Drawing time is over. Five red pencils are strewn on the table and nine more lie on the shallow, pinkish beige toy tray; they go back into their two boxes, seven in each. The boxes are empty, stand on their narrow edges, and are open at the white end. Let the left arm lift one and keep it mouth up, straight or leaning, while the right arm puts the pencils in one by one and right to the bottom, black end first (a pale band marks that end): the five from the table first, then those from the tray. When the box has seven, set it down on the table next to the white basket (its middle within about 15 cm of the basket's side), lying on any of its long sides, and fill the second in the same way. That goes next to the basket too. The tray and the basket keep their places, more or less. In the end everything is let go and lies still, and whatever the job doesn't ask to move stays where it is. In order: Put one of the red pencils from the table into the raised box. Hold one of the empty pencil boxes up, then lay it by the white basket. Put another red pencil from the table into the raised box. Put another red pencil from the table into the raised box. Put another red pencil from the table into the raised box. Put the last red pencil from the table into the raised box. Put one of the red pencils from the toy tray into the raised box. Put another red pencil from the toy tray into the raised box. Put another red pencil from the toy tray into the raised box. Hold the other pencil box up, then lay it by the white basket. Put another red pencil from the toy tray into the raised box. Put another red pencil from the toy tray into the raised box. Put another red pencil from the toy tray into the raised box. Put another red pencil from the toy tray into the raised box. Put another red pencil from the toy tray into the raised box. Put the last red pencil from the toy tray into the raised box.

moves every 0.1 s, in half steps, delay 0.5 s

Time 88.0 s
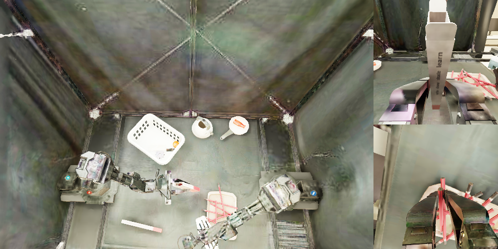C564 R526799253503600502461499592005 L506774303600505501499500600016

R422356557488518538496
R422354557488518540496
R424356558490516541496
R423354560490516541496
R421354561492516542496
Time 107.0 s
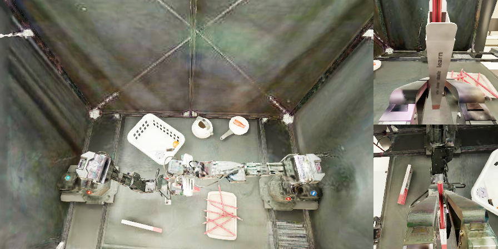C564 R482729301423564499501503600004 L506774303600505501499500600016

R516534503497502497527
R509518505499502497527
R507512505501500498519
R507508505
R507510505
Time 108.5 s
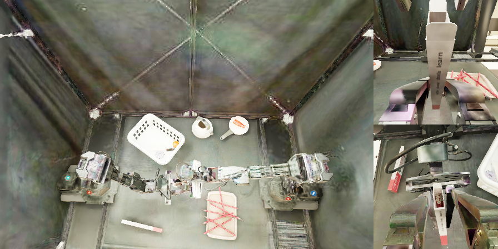C564 R491751302423564499502505600030 L506774303600505501499500600016

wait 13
R508490501
R515478501
R532466492499498496500
R547460481500496489500
R560482451501488475508
R564502421503480463508
R566534392504474448511 L499502502501500504490
R568556380507470439507 L497502503501500509490
R564584381512470432508 L491504507499502521490
R559598387515470429505 L485508512498502529490
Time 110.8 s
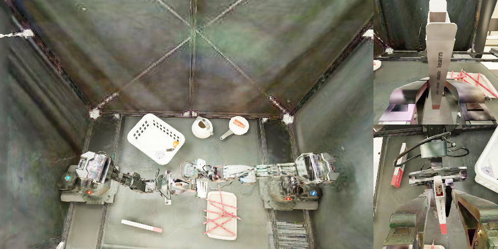C564 R497746301427568498501505600032 L506774303600505501499500600016

R555610399519472428505 L478514520499500540490
R553618404521474429500 L472520518498500546490
R551620412524476434500 L471520517498502548490
R549622416525476437500 L474516518498502546490
R538610435523482449500 L478512520500502547490
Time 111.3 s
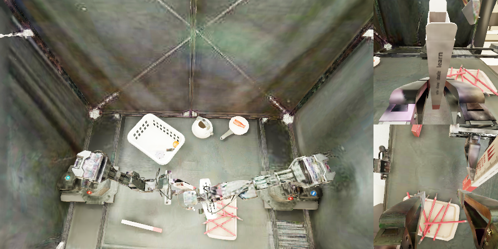C564 R512756278463592491483503598047 L505775303599513500500500600016

R528596451519486460500 L478512520500500549490
R516568474513494475500 L479512518499500551490
R508546488508498484500 L479510518501502551490
R502520494505500493500 L478512520501502556490
R501506496 L476514519503502558490
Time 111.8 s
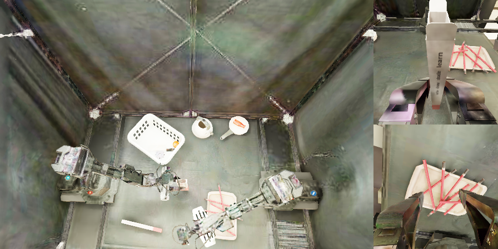C564 R524782259514599505464500593050 L499779306589546498501501600016

L476518519503502563490
R499498496 L476526521502500566490
R499498496 L473526522502500571490
R499498496 L473526522502500573490
R501500496 L473522522503500575490
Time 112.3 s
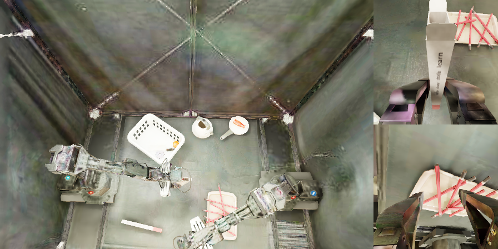C564 R527795255529595514460499592050 L493783309563578497502502600016

L471522522502500577490
L472522520502500577490
L474522520503498575490
L477530517503498563490
L482538515503498552490
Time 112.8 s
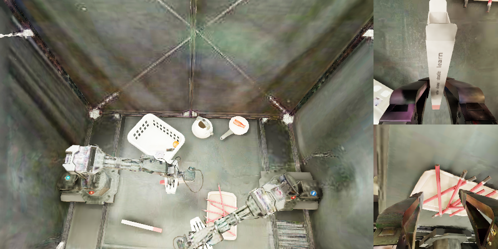C564 R527795254529595514461499592050 L487789313515599498504502600016

L490548511502498530490
L495554509501498515490
L500546506
L501538504
L501524504
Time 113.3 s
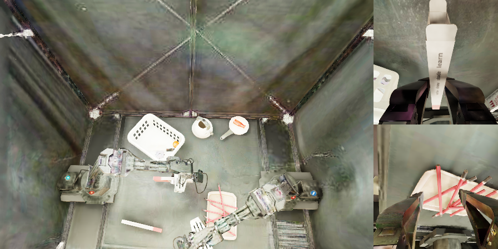C564 R527795254529595514460499592050 L481796316462592500505502600016

L497512503
L497506503
L497504503
L495504502
L495504502
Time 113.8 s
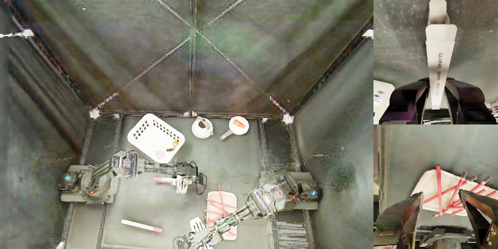C564 R527794254529595514460499592050 L481806317453588500504502600016

L497504503
L497504503
L497504503
L497504503
L497504503501498503514
L497504503501498503513
L495502502501498503509
L497496501
L500496500
L500496500
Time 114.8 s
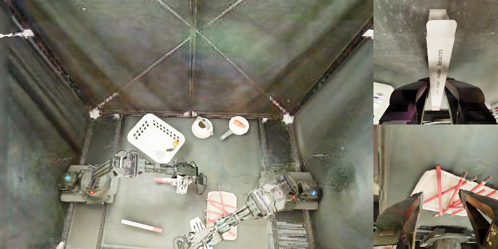C564 R527794254529595514460499592050 L481807317453588500504502600017

L500484500
L500472500
L501446498499502497500
L503422497499506496500
L498416487497522490500
L492422474496538488500
L482444455493564485506
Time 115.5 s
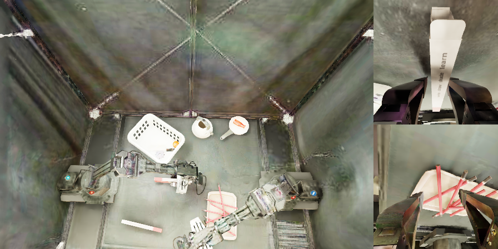C564 R527794254529595514460499592050 L480807317451587500504502600027

L471466439492582487506
L467478431491592484508
L465484430491598484505
L464486434492600487506
L464486434494602487500
